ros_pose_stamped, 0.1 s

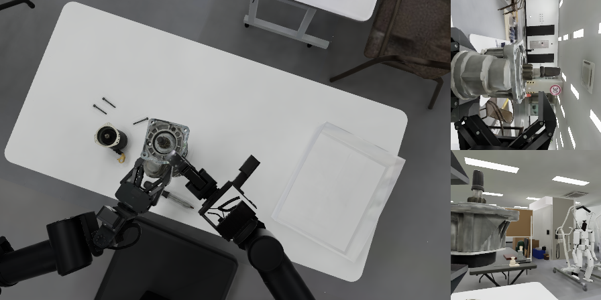R 454 46 346, 39 92 3, 2 2 -100, 92. L 426 71 300, 98 -21 -1, -21 -98 -1, 48. Camera 430 -98 1156, 9 4 -99, 36 -93 0
right_pose: {position: {x: 0.4544, y: 0.0459, z: 0.3458}, orientation: {x: -0.683, y: 0.136, z: -0.148, w: 0.702}}
right_gripper: {position: 0.0924}
left_pose: {position: {x: 0.4262, y: 0.0708, z: 0.3002}, orientation: {x: 0.707, y: -0.081, z: 0.699, w: 0.071}}
left_gripper: {position: 0.0479}

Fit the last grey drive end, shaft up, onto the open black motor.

right_pose: {position: {x: 0.4480, y: 0.0289, z: 0.3347}, orientation: {x: -0.694, y: 0.141, z: -0.143, w: 0.692}}
right_gripper: {position: 0.0925}
left_pose: {position: {x: 0.4265, y: 0.0714, z: 0.3039}, orientation: {x: 0.702, y: -0.080, z: 0.704, w: 0.073}}
left_gripper: {position: 0.0033}
